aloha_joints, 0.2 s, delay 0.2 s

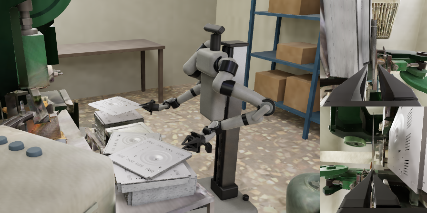R joints 52 41 30 -103 133 5 -40, 279 -507 -112, 93 -35 11, 10 -3 -99, 2. L joints 59 60 -3 -145 128 -48 -36, 302 285 -61, 95 32 2, -2 -1 100, 25. Camera 942 1624 695, -34 -88 -34, -93 36 0
[1.031, 1.046, -0.052, -2.530, 2.232, -0.843, -0.629, 0.28, 0.911, 0.712, 0.517, -1.805, 2.326, 0.092, -0.692, 0.02]

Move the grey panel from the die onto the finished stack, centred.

[1.034, 1.131, -0.036, -2.553, 2.344, -0.893, -0.695, 0.30, 0.868, 0.422, 0.443, -1.835, 2.225, -0.207, -0.609, 0.00]
